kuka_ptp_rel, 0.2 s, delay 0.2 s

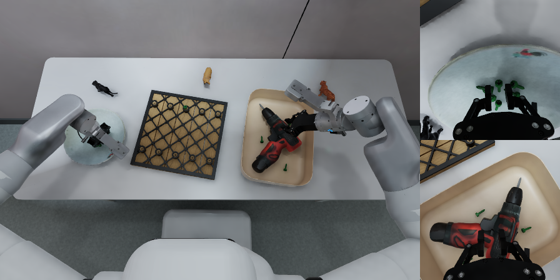R joints 48 68 -39 -105 27 61 61, 439 -267 172, 29 41 -87, 81 -58 0, 21. L joints -92 63 110 -90 9 -1 -71, 434 374 41, 9 11 -99, -83 55 -1, 20. Camera 138 -9 909, 32 -1 -95, 0 -100 1

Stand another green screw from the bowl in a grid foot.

R: GRIP(20.1)
L: PTP_REL {A1 -3.00, A2 -1.03, A3 5.11, A4 0.55, A5 -1.75, A6 0.18, A7 2.35}
L: GRIP(20.4)
